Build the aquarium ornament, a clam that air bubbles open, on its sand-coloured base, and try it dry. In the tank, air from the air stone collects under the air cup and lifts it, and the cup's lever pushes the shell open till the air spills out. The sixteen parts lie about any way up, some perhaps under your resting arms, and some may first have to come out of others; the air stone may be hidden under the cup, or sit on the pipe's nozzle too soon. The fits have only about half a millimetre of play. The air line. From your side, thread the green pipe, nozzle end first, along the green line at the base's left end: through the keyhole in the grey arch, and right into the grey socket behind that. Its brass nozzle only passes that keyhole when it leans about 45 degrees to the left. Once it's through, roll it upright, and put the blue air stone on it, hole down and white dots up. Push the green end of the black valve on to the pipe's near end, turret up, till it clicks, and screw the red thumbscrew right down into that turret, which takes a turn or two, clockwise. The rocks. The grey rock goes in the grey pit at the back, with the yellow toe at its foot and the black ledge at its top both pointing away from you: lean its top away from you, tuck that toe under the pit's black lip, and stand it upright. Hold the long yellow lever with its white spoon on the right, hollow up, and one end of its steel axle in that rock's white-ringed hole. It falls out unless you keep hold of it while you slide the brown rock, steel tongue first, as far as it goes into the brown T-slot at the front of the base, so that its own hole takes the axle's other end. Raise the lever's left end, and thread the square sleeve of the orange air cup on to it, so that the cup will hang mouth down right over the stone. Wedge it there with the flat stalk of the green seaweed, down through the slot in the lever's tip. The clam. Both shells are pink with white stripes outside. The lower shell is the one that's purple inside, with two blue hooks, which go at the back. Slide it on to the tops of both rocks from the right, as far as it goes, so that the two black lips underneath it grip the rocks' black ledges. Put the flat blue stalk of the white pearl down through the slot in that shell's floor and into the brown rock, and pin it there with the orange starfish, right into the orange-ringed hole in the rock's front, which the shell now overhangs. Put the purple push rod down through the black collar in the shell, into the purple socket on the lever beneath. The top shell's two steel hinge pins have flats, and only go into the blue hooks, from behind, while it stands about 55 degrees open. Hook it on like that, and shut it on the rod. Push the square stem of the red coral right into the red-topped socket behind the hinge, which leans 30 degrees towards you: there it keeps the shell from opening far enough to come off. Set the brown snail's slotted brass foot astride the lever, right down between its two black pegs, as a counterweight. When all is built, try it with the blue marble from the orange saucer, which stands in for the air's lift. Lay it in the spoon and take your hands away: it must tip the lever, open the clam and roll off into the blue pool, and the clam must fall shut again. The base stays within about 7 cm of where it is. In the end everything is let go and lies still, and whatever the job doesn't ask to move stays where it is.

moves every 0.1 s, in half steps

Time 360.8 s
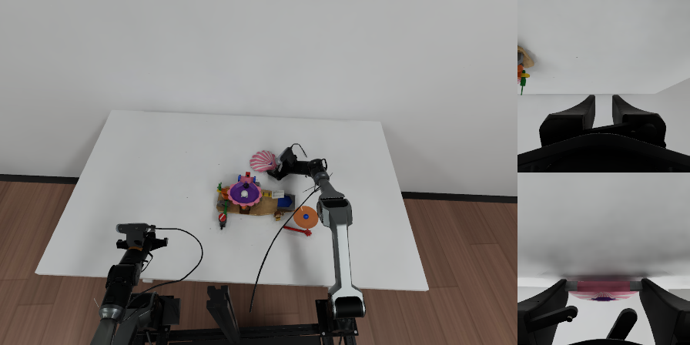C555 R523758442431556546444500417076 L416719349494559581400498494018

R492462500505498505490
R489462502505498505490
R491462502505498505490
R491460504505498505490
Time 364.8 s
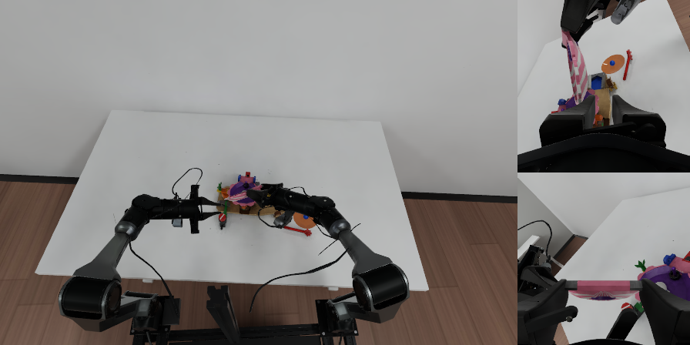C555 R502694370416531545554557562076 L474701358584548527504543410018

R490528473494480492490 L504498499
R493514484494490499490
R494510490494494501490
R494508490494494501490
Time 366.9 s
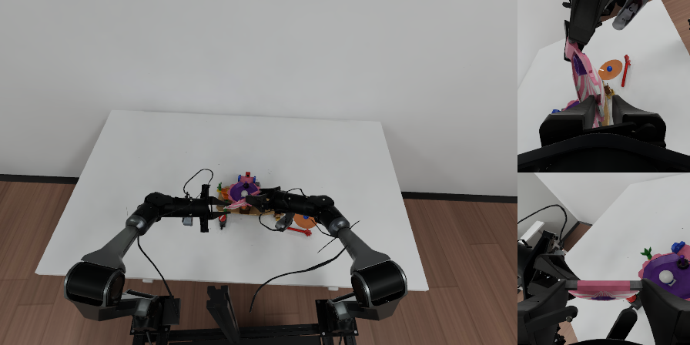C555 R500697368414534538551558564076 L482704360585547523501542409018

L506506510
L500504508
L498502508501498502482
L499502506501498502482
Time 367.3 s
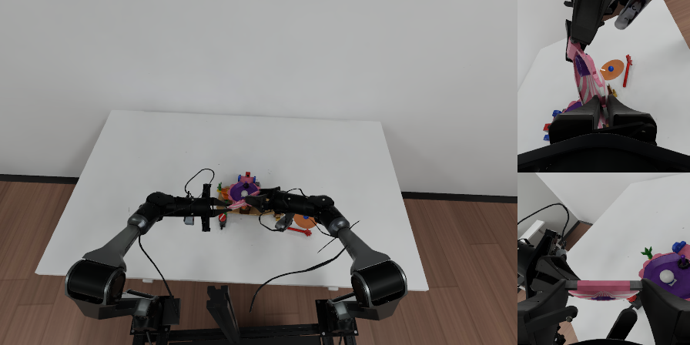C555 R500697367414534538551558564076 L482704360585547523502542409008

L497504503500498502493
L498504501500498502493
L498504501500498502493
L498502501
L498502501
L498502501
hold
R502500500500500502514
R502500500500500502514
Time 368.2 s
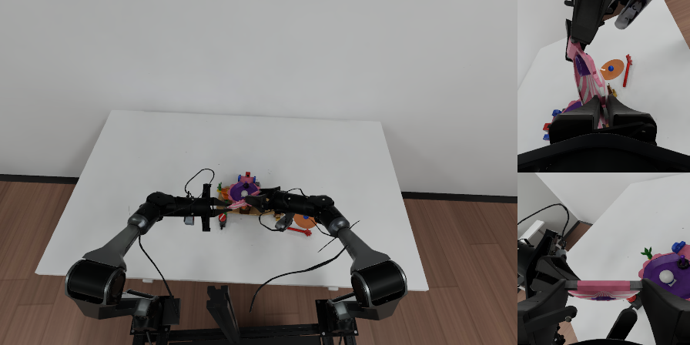C555 R500697368414534538551558564082 L482705361585547524502542409008

R502500500500500502512
hold
R499504498 L503496497
R499504498 L503496497
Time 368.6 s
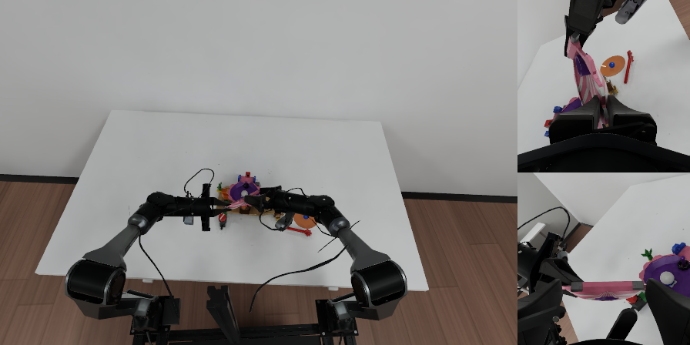C555 R500696368414533538551559563088 L482705361584548525502543410008

R500504498 L503496497
L502496499
hold
hold
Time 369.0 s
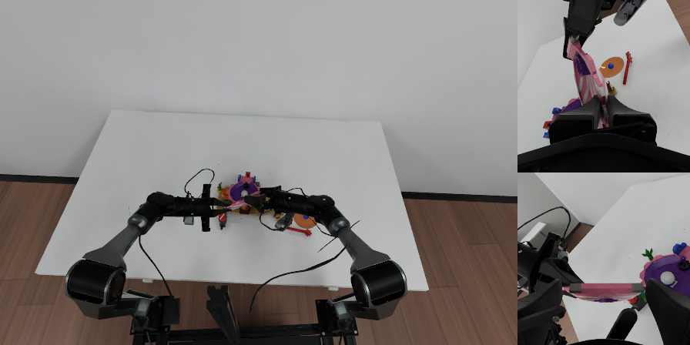C555 R500696368414533538550558564088 L482705361584548524501542409008

hold
hold
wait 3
R527490488 L500496500517510514493
R555480474 L499492498536522529493
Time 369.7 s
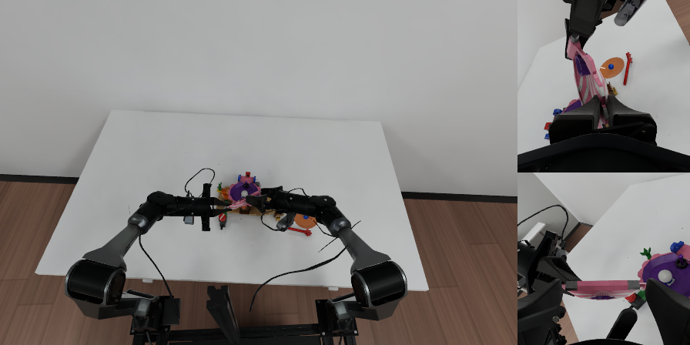C555 R502697368414533538550559563088 L482705361585548524501543410008

R577482471487522511500 L499484498558534549493
R581490470474544525500 L494480501578542562493
R583504478460564538500 L491474504590548571493
R587508490454578547500 L488472505596552574493
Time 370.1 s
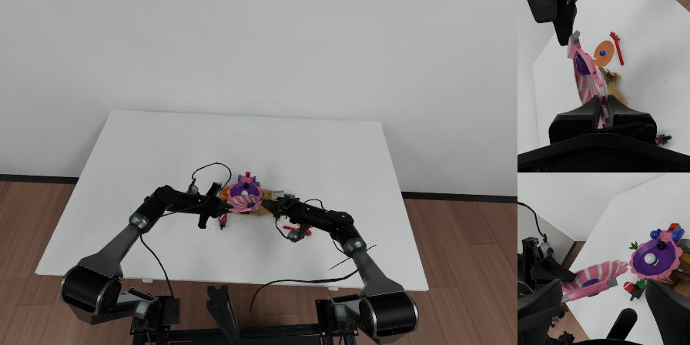C555 R516696362420529553554573542088 L483701359572565524460568439008

R594512493454582555500 L489466512598552572493
R598516494456582557500 L488460516600552571493
R599520490457576562500 L490454516603552569493
R597522488458574564500 L494448517603554567493
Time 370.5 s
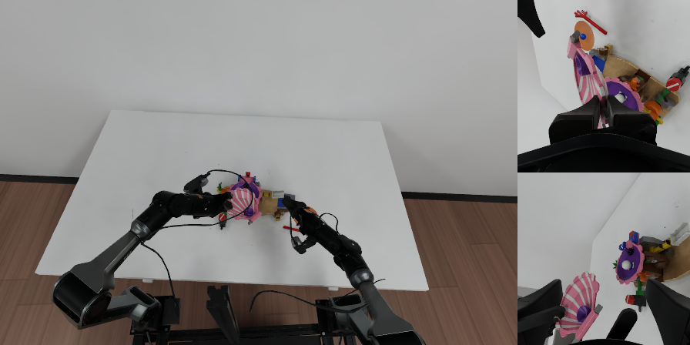C555 R529699360439524575541591504088 L482698359557574537425565486008

R545490484459540577460 L496442516604554564493
R493456484465508588460 L500438516605556562493
R452430478465480597460 L504436511605558562493
R433418472465464597465 L506442508604558564493
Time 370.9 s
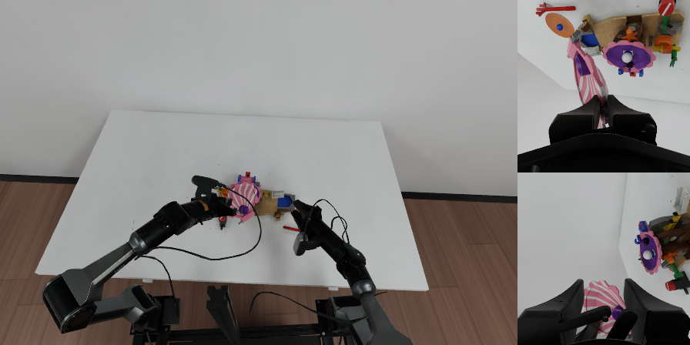C555 R531694357439512578490597477034 L482690360546565560413521544008

R429420469459454589477 L508444502604558564493
R432426467452448581492 L511442496602558563493
R431442480457450560500 L515442489602560563493
R430456492464454541500 L520444484602560565493
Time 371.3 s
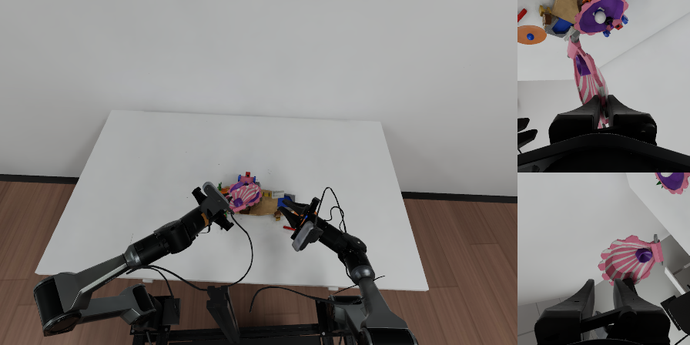C555 R521684354419499559462577449019 L483683359547546575435462565008

R432472511478470522500 L521450480596556562493
R434484519489484510500 L522456476591550558493
R459492519497496503500 L521464474576544551493
R482492516 L519470474565538546493
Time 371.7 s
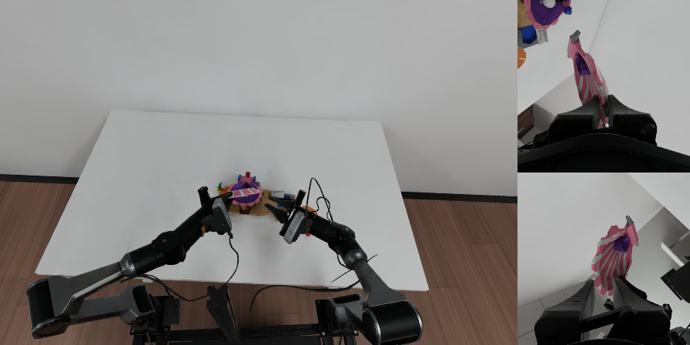C555 R511683355413498549463570438019 L485678357554529579466422552008

R495494511 L515480479543526529493
R498494508 L510488484525516516493
R499494506 L507494489511510505493
R499494506 L506496491506508501493
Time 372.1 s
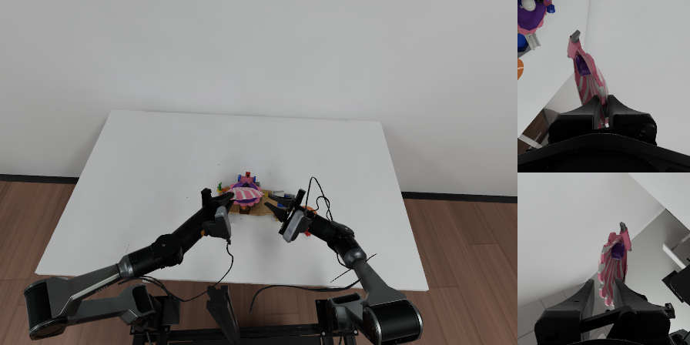C555 R511682356414497550462570439019 L486676356558523578481411541008

R499496504 L506496491504506501493
L504496493504506501493
L501496494
L501498496
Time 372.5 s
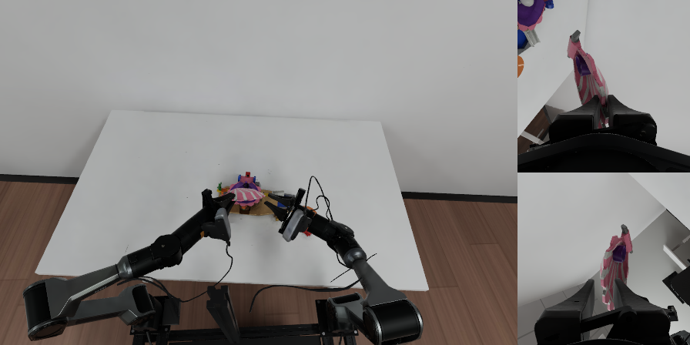C555 R511682357414497551462570440019 L487675355561522576482410540008

hold
hold
hold
hold
R488498505
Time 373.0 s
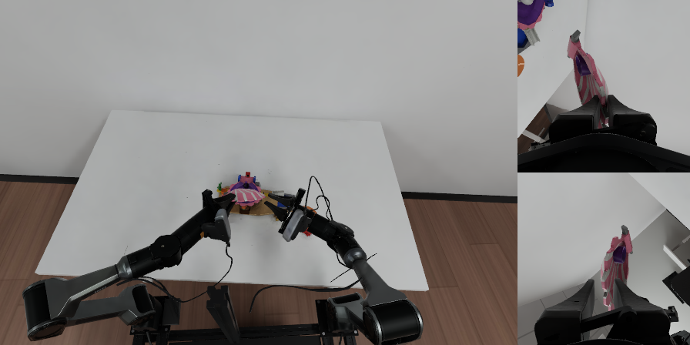C555 R511682357414497551462570440019 L487675354561522576483410540008

R481498510500502500500
R478498513
R485500511
R488500509498502500500
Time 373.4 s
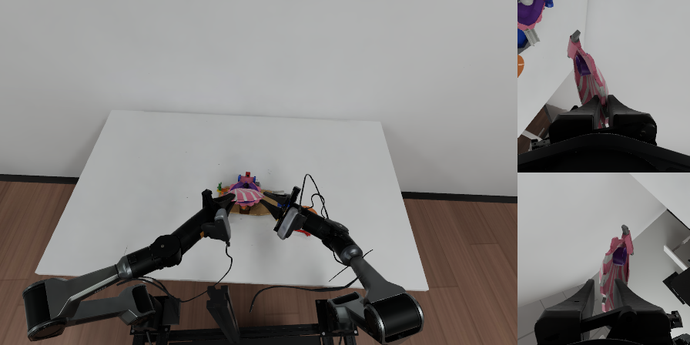C555 R507682358414497551462570440019 L487675355561522576483410540008

R488500507
R486500509500504500500
R486500509
R486498509
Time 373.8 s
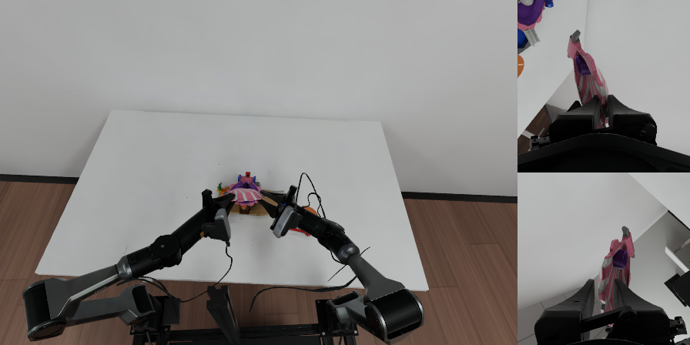C555 R505682359415498552461570440019 L487675355561522576483410540008

R490498506
R495498503
hold
R500500500500500498480
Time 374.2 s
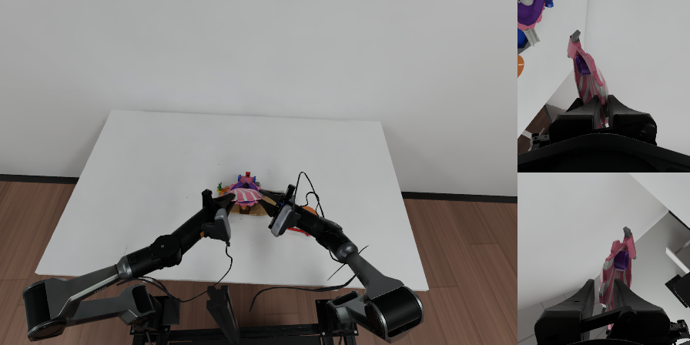C555 R504682360415498553461570440014 L487675355561522576483410540008

R500500500500500498480
R500500500500500500492
R500500500500500498492
R500500500500500498492
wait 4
L502500499500500500514
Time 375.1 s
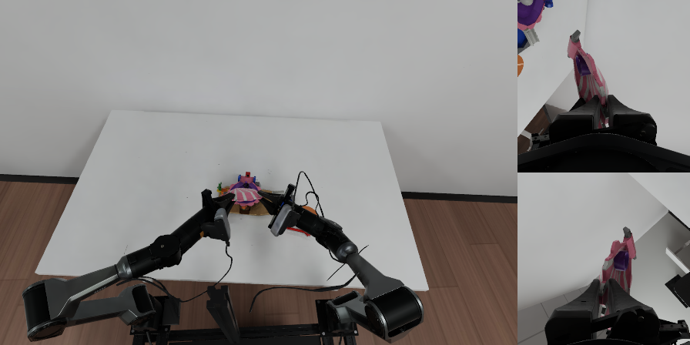C555 R504681360415498553461570440008 L487675355561522576482410540009

L502500499500500500514
L500500500500498500510
R500496498
R500494498
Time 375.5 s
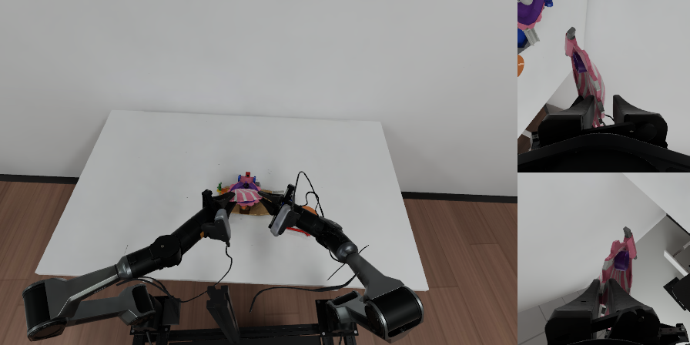C555 R504682361415500553462571440008 L487675354561522576483410540020

R499494498
R499494496
R499494496
R499496496
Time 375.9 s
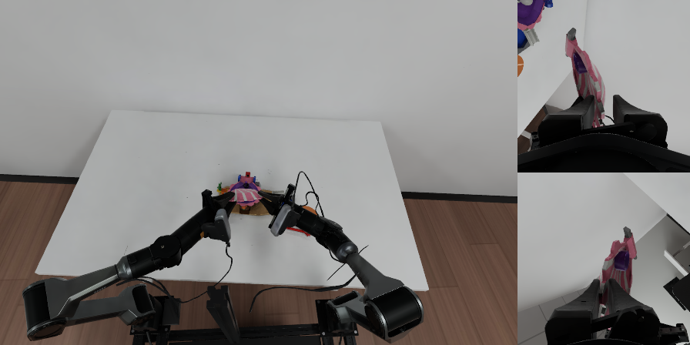C555 R504682360415499553462571440008 L487675354561522576482410540020

R499496498
hold
hold
hold
R499518529497510495493 L481494477
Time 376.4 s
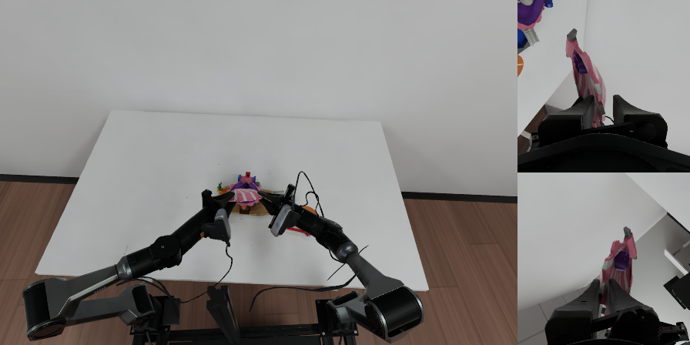C555 R504682360415499553462571441008 L487675354561521576482410539020

R498534559492518490493 L462488454
R498560604489532479493 L426508456485490492500
R499578633486540472493 L400534472469482482500
R501590646484542465493 L387562492457472473500
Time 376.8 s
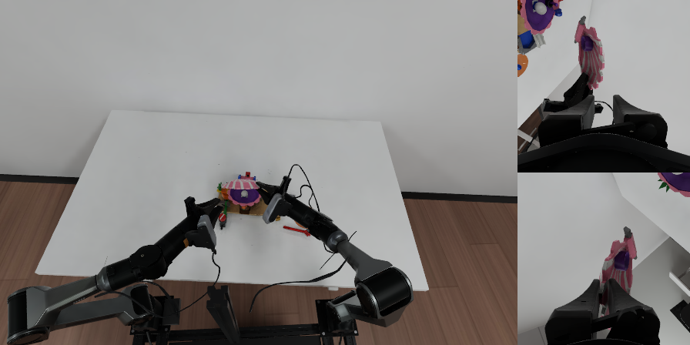C555 R503690376425509565460572443008 L475675348557524578473415545020

R501596646482540463493 L385576502454466471500
R498590629481534467493 L388582502455460465500
R498582615482528471493 L393580500458458461500
R499576576486518480493 L395578500461454458500
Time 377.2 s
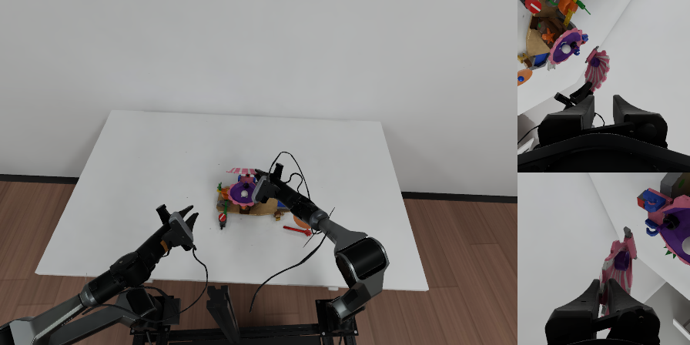C555 R503704396441528576462574444008 L455688349543534584446435554020

R498574543493510488493 L397576500463450456500
R498550516496504493493 L403578500467446455500
R496526507 L408578499471444456500
R496508501 L408576499474440455500
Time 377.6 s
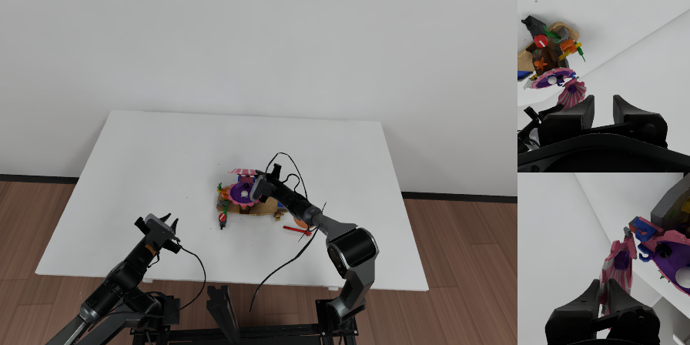C555 R504711400445532577463573443008 L437701350523543587418460541020

R494504499 L410576499474436453500
R494502499 L414574498476436453500
R494502499 L418572497478438456500
R496502499 L431564498480444462500
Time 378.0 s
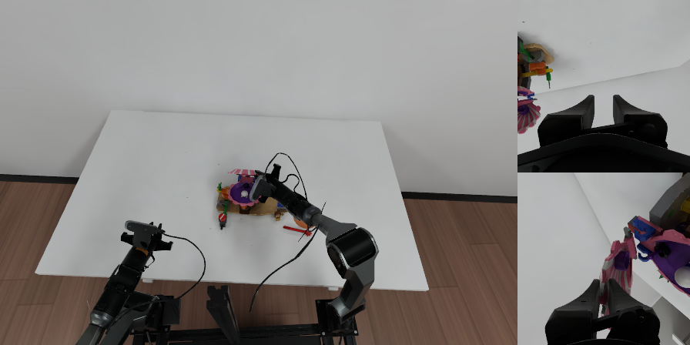C555 R503712400445532577463573443008 L422713349501553585401486510020

L441558498483452467500
L465536500490472479500
L485518503496488489500
L497506503
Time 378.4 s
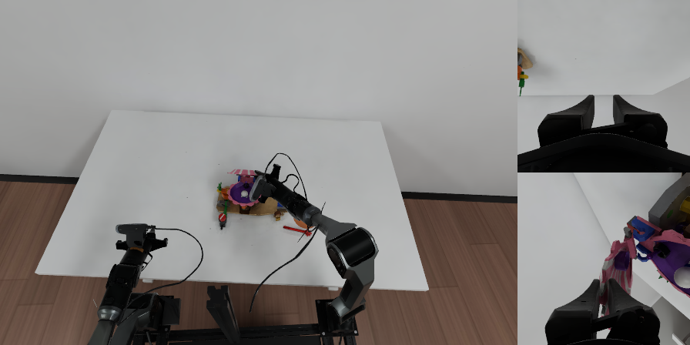C555 R503712400445532577464573443008 L416719348493560580400497494020

L501502504
L499500504
L499500504
hold
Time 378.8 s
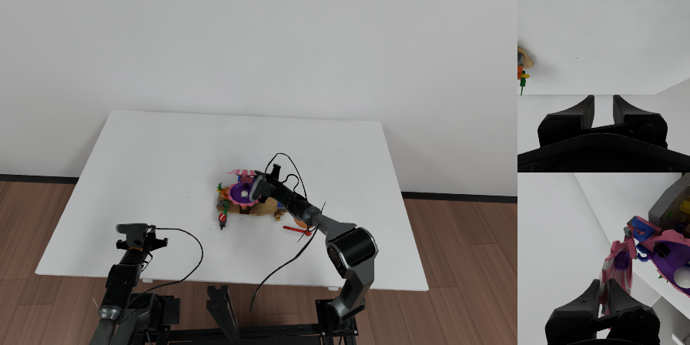C555 R503712400445532577464573443008 L416719349494559580400498494020

hold
hold
hold
hold
